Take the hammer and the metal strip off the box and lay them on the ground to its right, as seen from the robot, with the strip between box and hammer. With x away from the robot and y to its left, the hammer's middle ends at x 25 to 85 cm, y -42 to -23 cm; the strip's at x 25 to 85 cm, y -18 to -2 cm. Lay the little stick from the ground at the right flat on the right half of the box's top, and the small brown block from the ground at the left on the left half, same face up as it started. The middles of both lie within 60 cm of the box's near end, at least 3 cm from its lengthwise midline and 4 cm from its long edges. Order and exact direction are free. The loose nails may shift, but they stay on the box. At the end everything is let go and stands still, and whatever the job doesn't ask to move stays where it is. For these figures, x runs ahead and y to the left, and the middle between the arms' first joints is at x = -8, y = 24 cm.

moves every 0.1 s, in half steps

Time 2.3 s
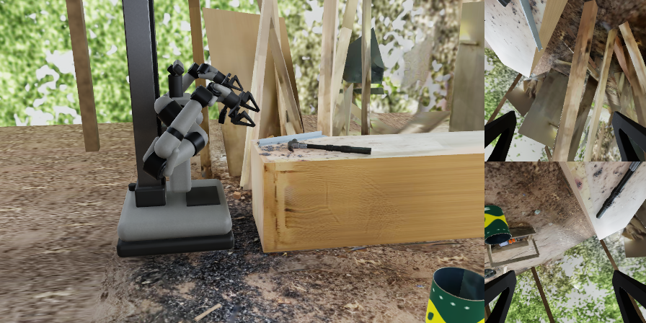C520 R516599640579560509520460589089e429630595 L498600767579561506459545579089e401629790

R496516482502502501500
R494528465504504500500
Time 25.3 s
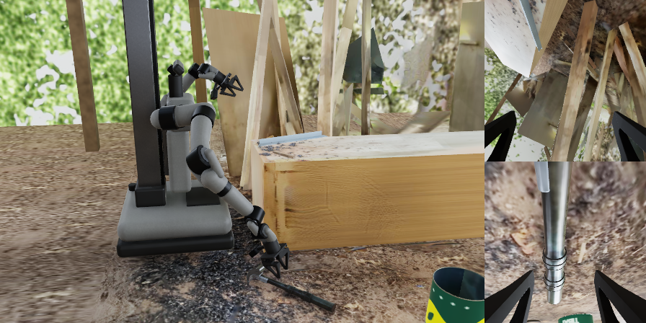C520 R541735591536592487554491583056e466623596 L499600768579561506459545579089e402630790

R518378526498486504500
R523368537498480504500
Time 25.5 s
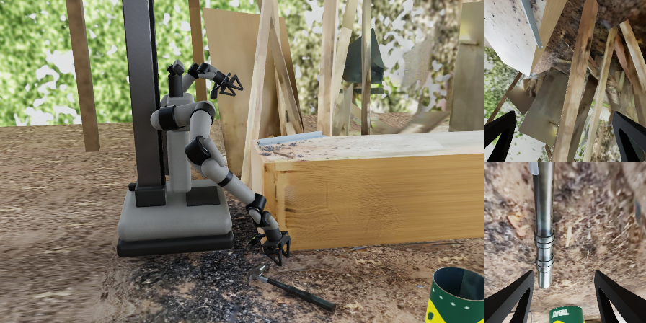C520 R542724596535593489549491587056e466613593 L498599767580560507459545579089e403631790

R525364538498478504500e489408483
R520368543497480505500e486416488
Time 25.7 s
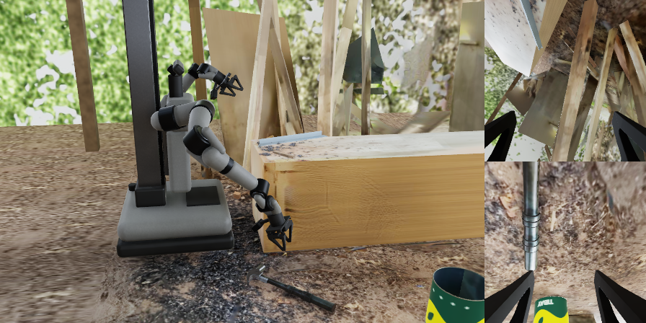C520 R545710601535593492542491590056e465604592 L498599767580560507459545579089e403631790

R516374542496480507500
R509380548498478508500
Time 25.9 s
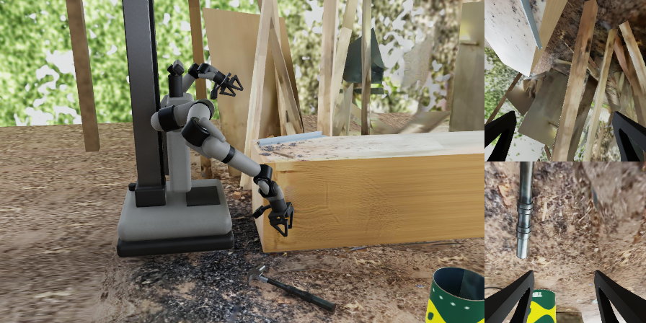C520 R545699606532595495535493593056e464597591 L499599767579560507459545579089e403631790

R517374552498476504500
R526366557497476501500
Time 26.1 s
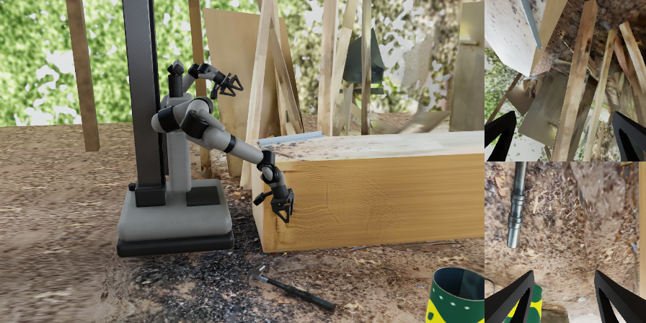C520 R547686611531595497527494596056e463591592 L499600767579560507459545579089e403631790

R523370560497476501500
R517376566499476502495 L500524509497502505500
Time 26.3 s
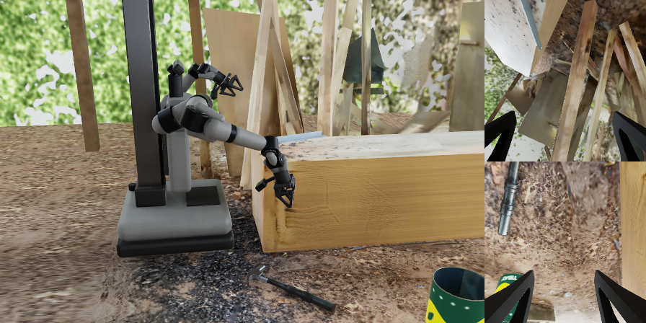C520 R549674617530595499519495598055e463587592 L498600768579561506459545579089e403632790

R513378568499476502495 L501546519495504509500
R515378574498474499495 L501580532492504514500
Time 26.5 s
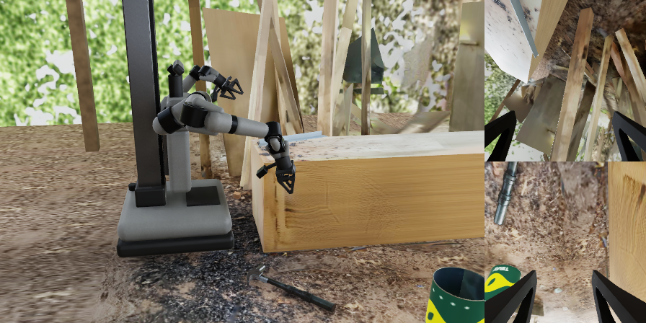C520 R549665621529596500513496599051e463584593 L498604769577564505458544579089e402633789

R514382584501472498500 L503600542491504518500
R510388592503472499500 L501618546489502521500
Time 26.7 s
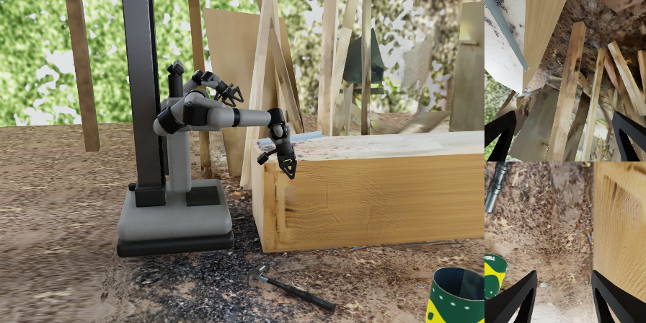C520 R550651631528596503501496600050e465584594 L499618773571570501456543579089e398636786

R510390592501474498500e538534505 L499622545489500521500
R513402602502476496500e552544512 L497624544489496521493
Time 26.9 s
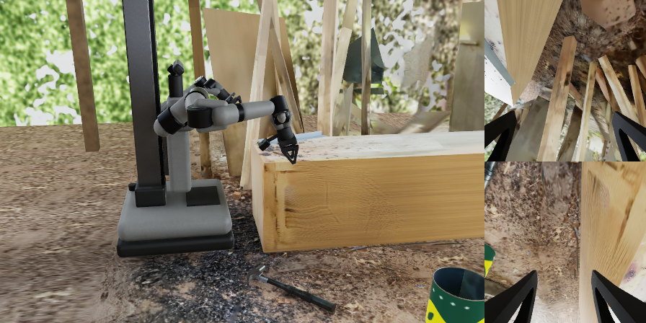C520 R552638640530595505493497600050e469586595 L499631778565576498453542577088e396638784

R504428616503476499500 L498624542491494520493e491532479
R496456631500476504495 L496624537492492519490e496538478
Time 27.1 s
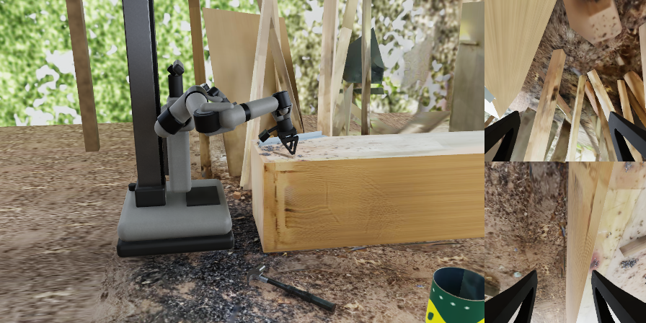C520 R551635651527596507485496599049e475590597 L498644782559581497448541575081e395641782

R506440637501478498495 L497620535495490518494
R508442642502480496495 L497620530497488519491
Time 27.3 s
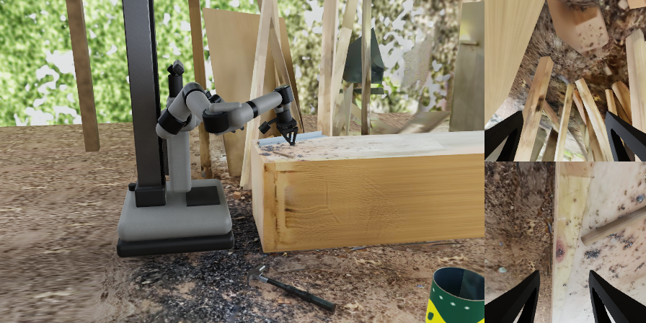C520 R552629664527596509478497598045e482591603 L498656785553584498442538572075e394644780

R504458641501484498500 L496628525494486520494e502536479
R501472643500484500500 L495628527493480521490e507542474
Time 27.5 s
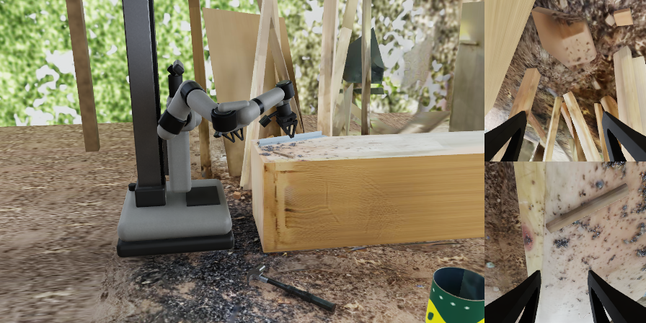C520 R552627677526596510473497596043e489591609 L497671786546589498436535568068e394647779

R500476645500484500500 L496624529495474522494
R500480645500486500500e558486595 L496620532498470526491
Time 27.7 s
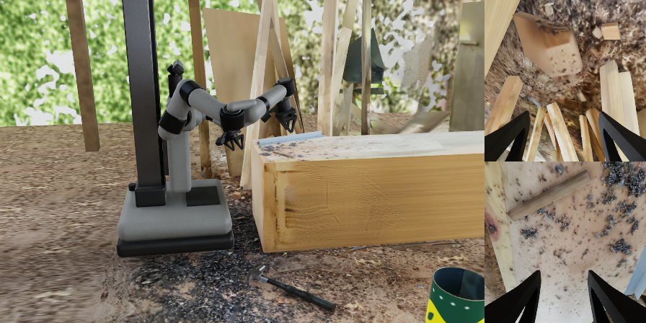C520 R552625691525596511469497595043e495591618 L497684789539592500427530561062e395650777

R497484646497486501500e552480602 L494626528497470528494
R501486643496488498500 L493626526497468530495e527522501
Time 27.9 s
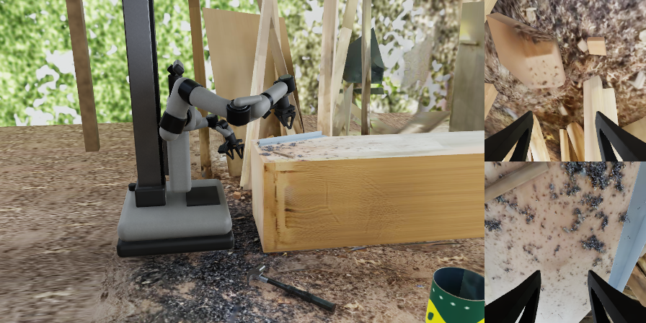C520 R552625701523597511466498594043e499590625 L496694790531595502420525555057e396650778

R499486647499488497500 L495626527496466532500e537524504
R495498638498488499500 L498618526495464531500
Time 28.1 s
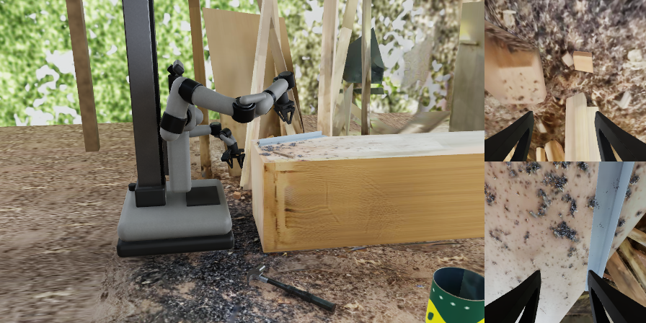C520 R553624718524596512462498592043e504590639 L495711792516599502410514542056e400654778

R493502632497490501500e518484619 L496610529495464531500
R495500604497492501500e507472597 L497582523496474525500
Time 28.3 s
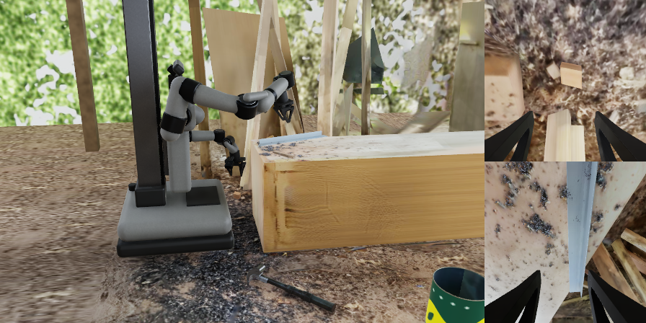C520 R553625727523597510461500592043e506590648 L494719792507600500406507533056e404655779

R493494580500492500500 L500558521498480517500
R495492543 L504526518501490507500e520490518
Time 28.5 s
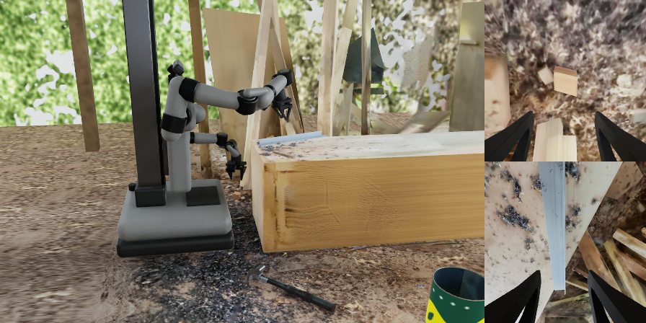C520 R551625737523597511457500590043e506587656 L494726794500600499403500526056e408655780

R500496513 L501508512e508488515
R503496499 L502500510
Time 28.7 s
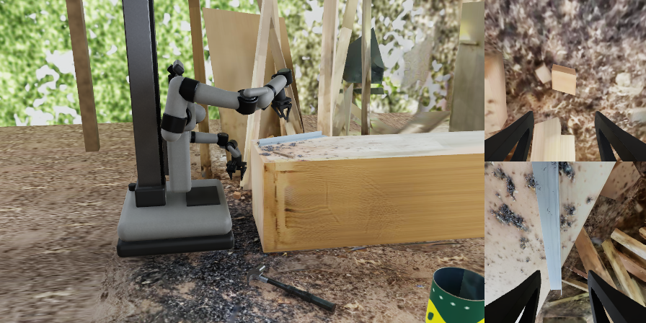C520 R551625738523597511457500590043e506587658 L494726795499600500403499526056e408654782

R503498499 L501502507
R503498499 L500502504
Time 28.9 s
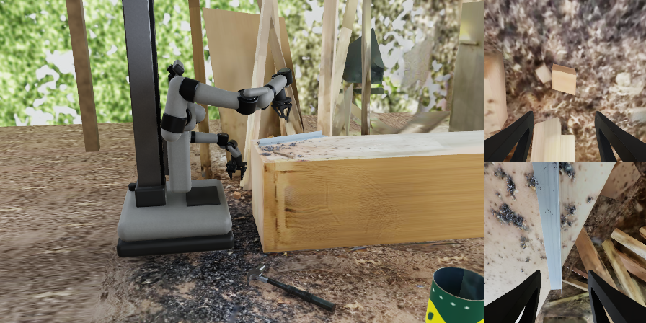C520 R551624738523597511457500590043e506587658 L494726795499600500403499526056e408654782

L500502504
L500502504
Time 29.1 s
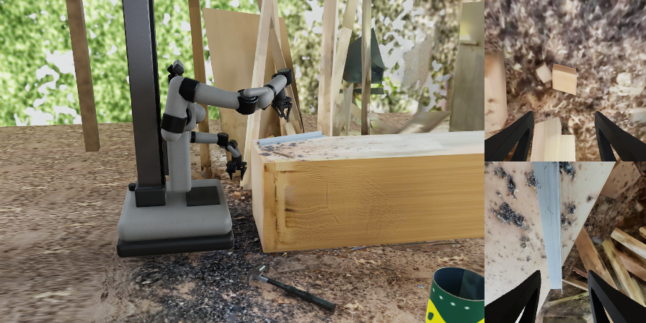C520 R552624738523597511457500590043e506587658 L495727795500600500403500526056e408654782

L500500504
hold
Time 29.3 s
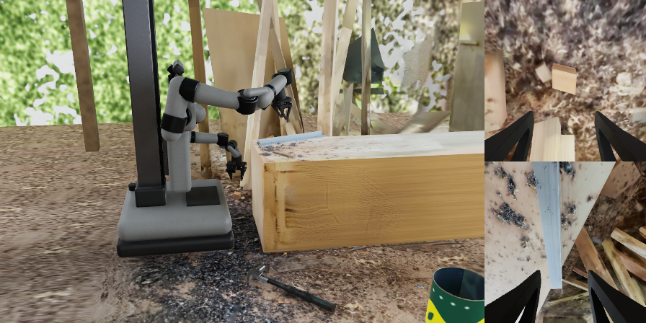C520 R552624738523597511457500590043e506588658 L494727795500600500403500525056e409654782

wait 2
R502524496 L501526503
R505550491 L504550505
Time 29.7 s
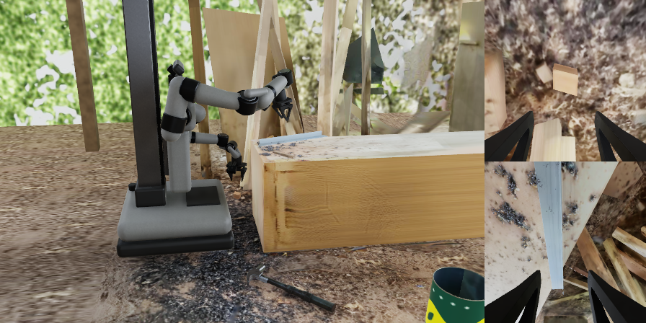C520 R552626738524597511457500590043e506589657 L495730796500600500403500525056e410654782

R500582491 L500582504
R501602489e501532480 L505592507
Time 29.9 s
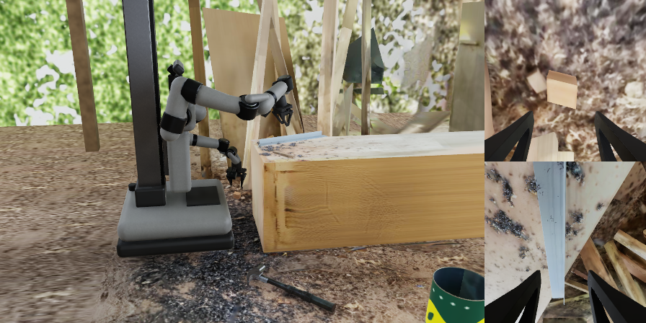C520 R553632737524596512456500590043e507592656 L494737796499600500403499524056e412655782

R498588495e499518488 L508576506
R500560496 L510554503
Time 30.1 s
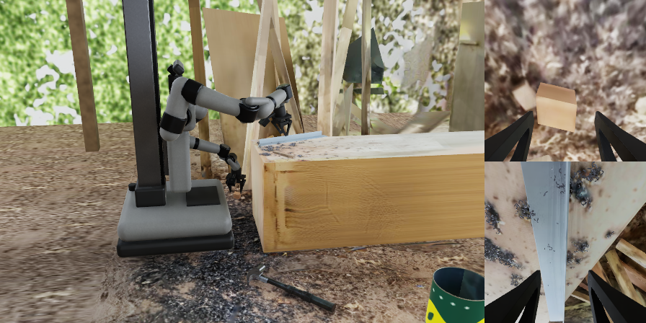C520 R552644736523597511456500590043e507595654 L494747797499600500403499524056e416657781

R504528502 L512530502
R497526501 L507522499
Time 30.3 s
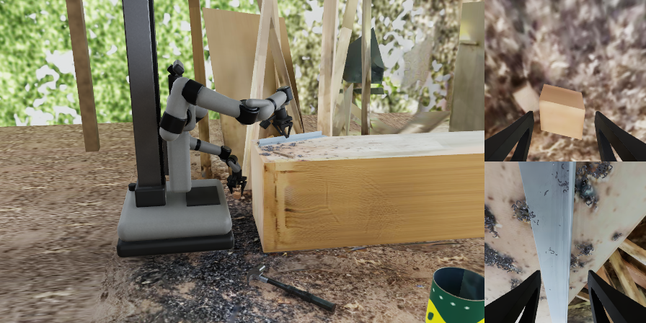C520 R553646736523597511457500590043e507597654 L495750798500600500403499524056e418657780

R496514503500500500460e498494499 L502512496500504500460
R495506504500500500460e497488501 L500504496500504500460
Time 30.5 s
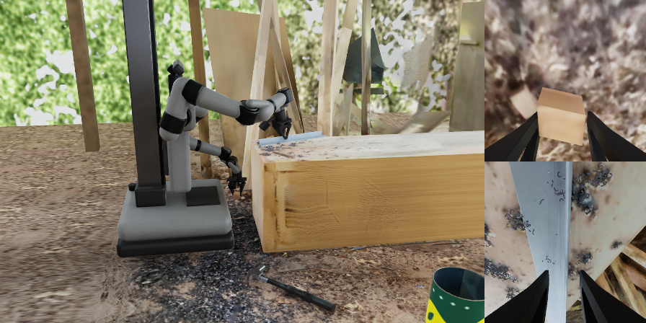C520 R552648736522597511456500590018e507597654 L495751798499600500403499524039e419658780

R500498500501500498472 L502500496500502500460
R503496499501502498492 L502500496500502500464
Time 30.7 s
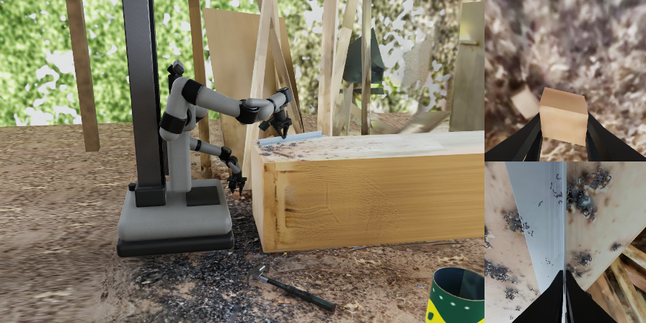C520 R552649736523597511456500590002e507596654 L495751797500600500403500525036e419658780

L501500498500502500464
L501500498500502500464
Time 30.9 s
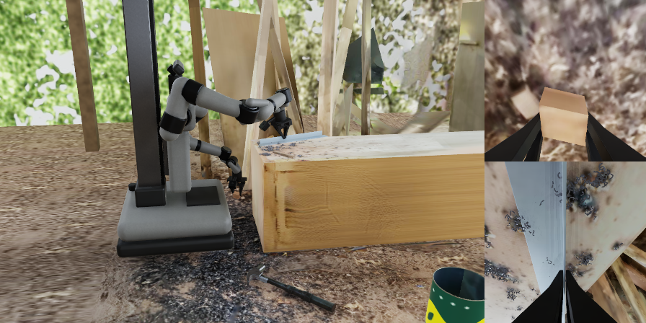C520 R552649736523597511457500590003e507596654 L495751797500600500403500525036e419658780

R499496502
R499478502 L501484498
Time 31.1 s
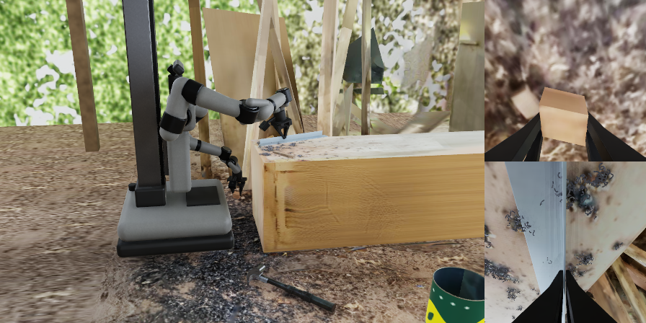C520 R552648736523597511457500590003e507596654 L495750797500600500403500525036e418657780

R498462499 L501466498
R495440497 L500444500
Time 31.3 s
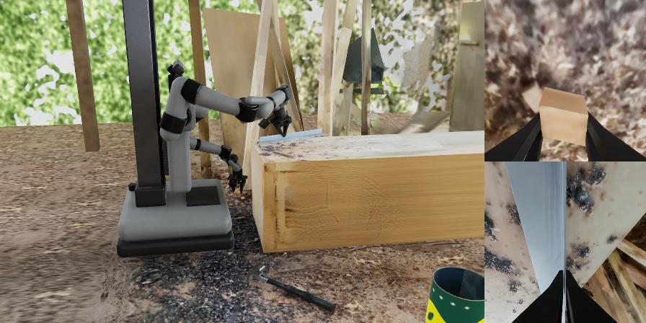C520 R552646736523597511457500590003e506594654 L496748796501600499403501526036e418657781

R492428494 L495436504
R489436492 L493446501
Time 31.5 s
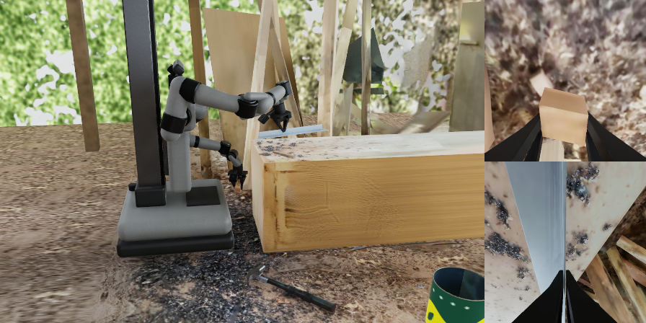C520 R551638735523597511457500590003e506590653 L497739797501600500403501526036e414655782

R488448493e486448492 L491460500
R494474494e490462497 L491480500
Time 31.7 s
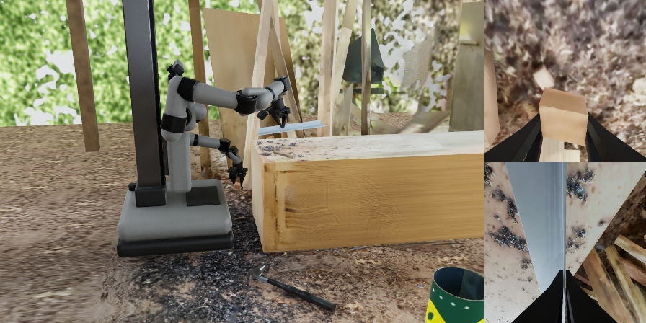C520 R550634734524597510456501590003e505586652 L496736797501600500403501526036e413655782

R501486498 L493494501
R502496501 L495500502
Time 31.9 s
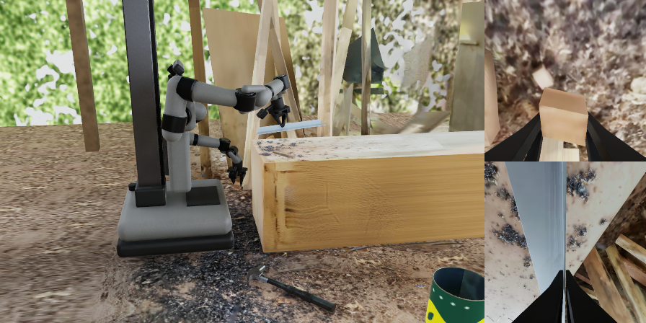C520 R550634734524597510456502590003e504584652 L496736797501600500403501526036e413655782

L496498500
L497498501
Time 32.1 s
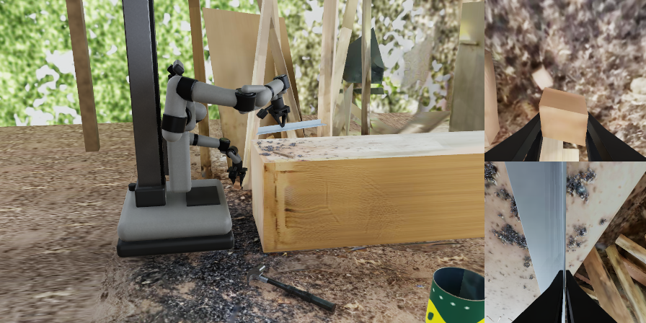C520 R550634734524597510456501590003e504584652 L496736797501600500403501526036e413655782

L497498501
hold
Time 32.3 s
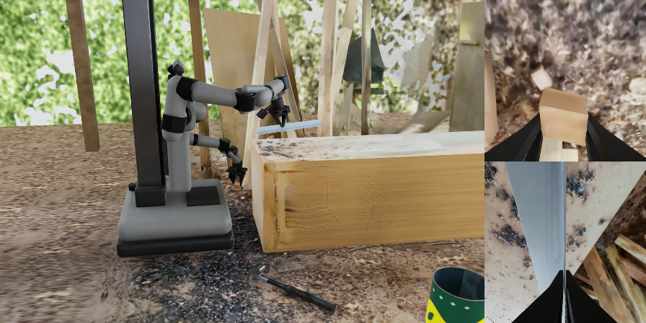C520 R550634734524597510457501590003e504584652 L496736797500600500403500526036e413654782

hold
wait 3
R502494476
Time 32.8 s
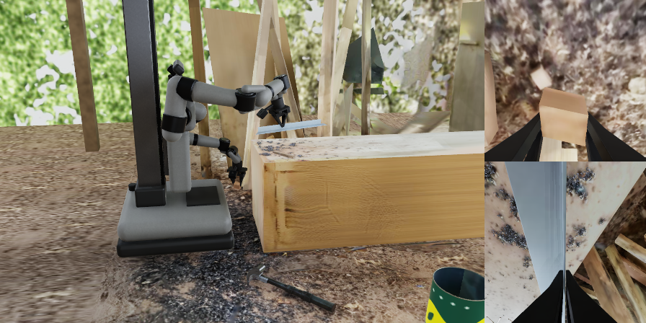C520 R550633734523597511457500590003e504584651 L495736797500600500403500526036e413654782

R503488452500502500498
R509478412500504500498
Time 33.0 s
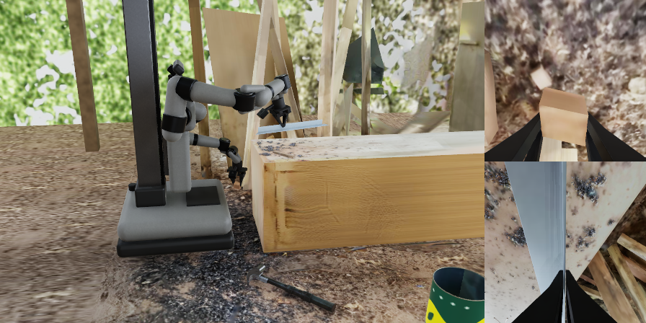C520 R550632728523597511458499591003e503583646 L495736797500600500403500526036e412654782

R509474389500506500498
R510476370498508499498
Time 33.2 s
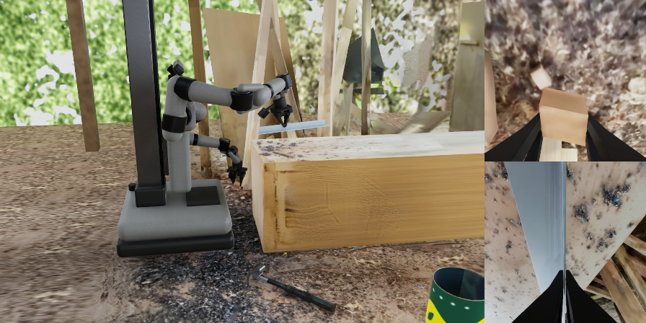C520 R551629717523597511461499592003e500580638 L495736797500600500403500526036e412654782

R510478362496508498498
R507482363498508499498 L504476497500510500490
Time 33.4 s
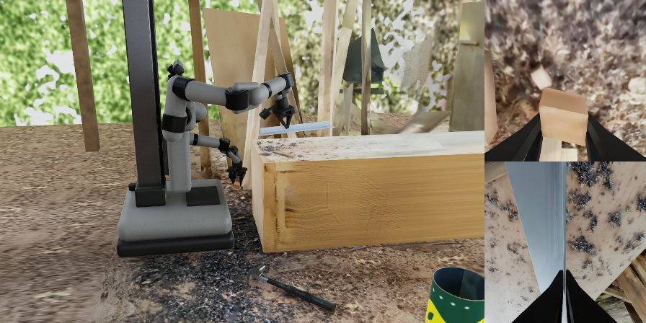C520 R552628707523597510463499593003e497579631 L495736797500600500403500526036e412654782

R507486363498508499498 L507454495500520500490
R507494363500510500498 L515420490500534500490
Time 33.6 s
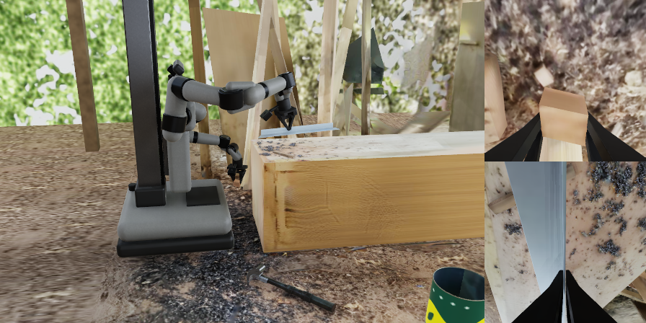C520 R553626694524597510465499594003e492577623 L496732796500600499405500531036e412653784

R507502363500510500498e457514427 L517400484501540498490
R507514363498510499498e458524430 L521384482501544498490
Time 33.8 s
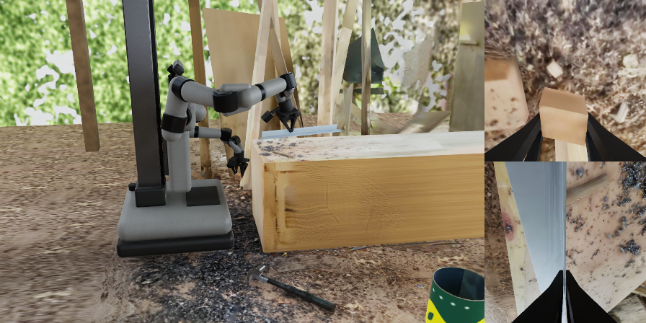C520 R554624678525596511469497595003e487578614 L499718794501600499412501547036e413647789

R505528362497512501498 L519384476500544500490e517432550
R502546360496514503498 L520384472500542500490e524422553
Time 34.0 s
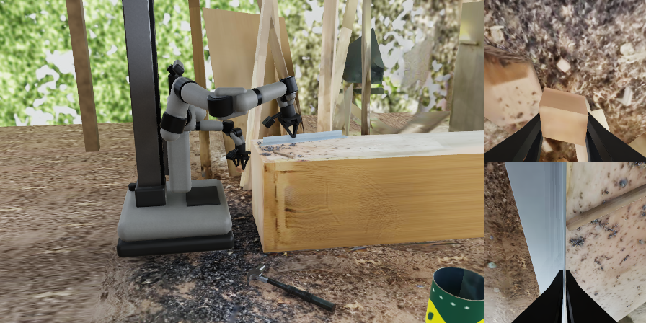C520 R555628664525596509474498597003e483580608 L501706792501600498420502559036e414641793

R502550369496514503498 L524382472503540499490
R500566377496514503498 L524384468502534501490
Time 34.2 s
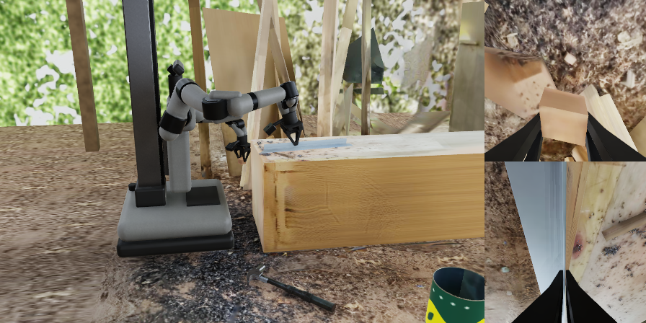C520 R556632652526596508479498598003e479582604 L503694788500600498428502569036e417634797

R499582386497514501498e468546454 L527386462500530500490e538420534
R495600400498516504498e472554458 L534382462501526498490e543408534
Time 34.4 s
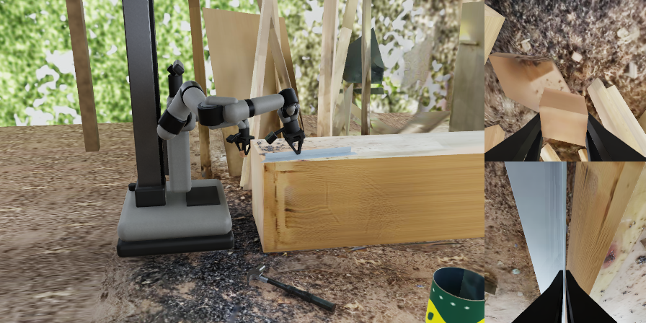C520 R557638641528596506484498599003e475586599 L506682785500600498435502576036e421627801

R490620408497516505498 L534386457503522499490
R489632426497516505498 L533392447500514500490
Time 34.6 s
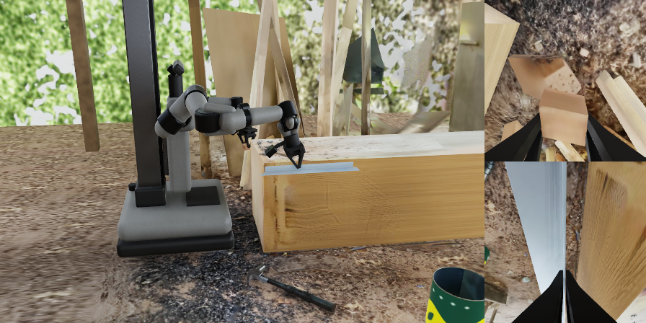C520 R557651632526596504491498600003e473591596 L509671779500600497440502580036e426618803

R492632439498516504498 L538390450501508498490
R492628451499514502498 L542390443e551380507
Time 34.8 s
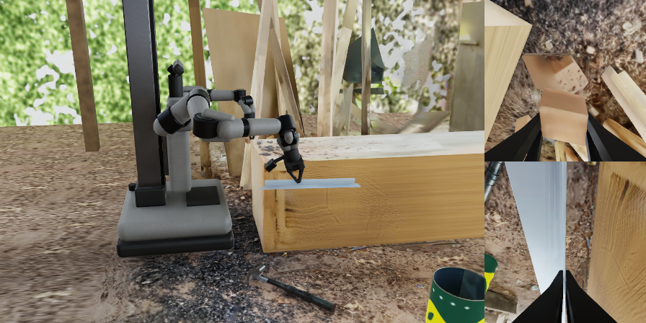C520 R557660628526596503495498600003e472594595 L512663775500600497442503581036e429612804

R492630455499514502498 L542394438504498497490
R491632461499514502498e495578493 L542406429503496499490
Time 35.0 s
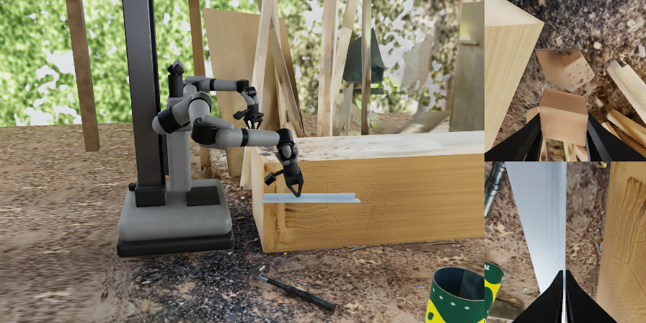C520 R556675622527596501502499600003e471601594 L517649767501600498441502581036e436595803

R494632465499514502498e497592496 L542414434502494501490
R490642472498516504498 L549408424501494498490e559342441
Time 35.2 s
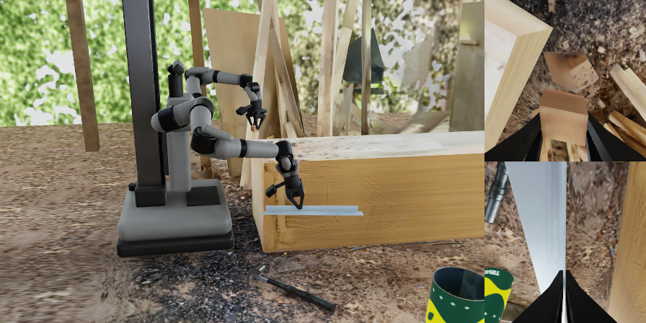C520 R557687617528596497508500600003e470609594 L520641759500600497440502580036e441582799

R483650489503514506498 L557408422502492496490e557356426
R489646503503512504498 L559428414504494497490
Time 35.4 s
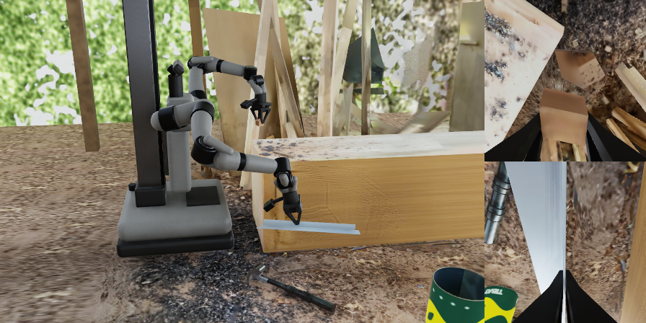C520 R555702614526597496514500599003e471618595 L526631750501600498438502578036e447569792

R497636514502512501498 L563444407503496499490
R498618551502508501498e502606544 L562486401
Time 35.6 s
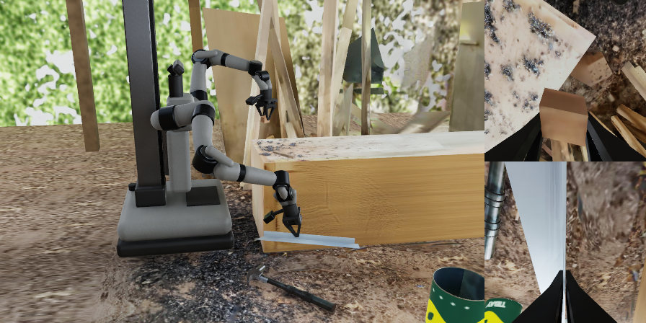C520 R556714615526597495518500598003e471627599 L532626740501600498437502578036e454561783

R493602580502504501498e501598548 L563514398504500502490
R496596597502502501498 L553544408
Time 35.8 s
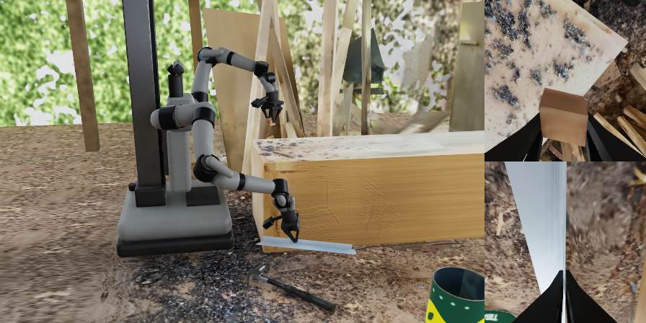C520 R555724623526597496519499598003e471637603 L537628730500600500437500578036e462559775

R497596596 L546556422e574530455
R497594564 L527566458502498501490e552550491
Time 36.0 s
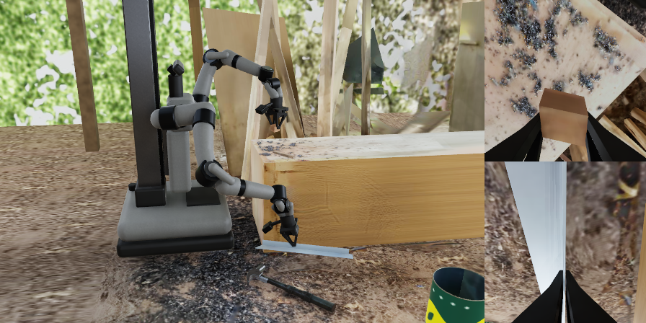C520 R555734631525597495520500598003e473643609 L541634722500600500438500578036e469561771

R501586541 L513572489
R503566520 L507562508
